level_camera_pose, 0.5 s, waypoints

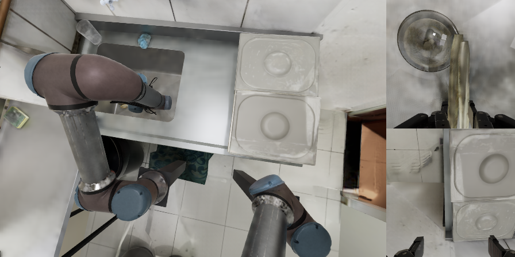R 430 334 76, 5 88 47, -99 -3 16, 88. L -465 1004 308, -42 90 -9, 16 -3 -99, 31. Camera 752, -9 99 12, 100 9 0
R608583269505588547401497516088 L384751327458590491516497401031

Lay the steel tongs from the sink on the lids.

L384750326458590490517497401000
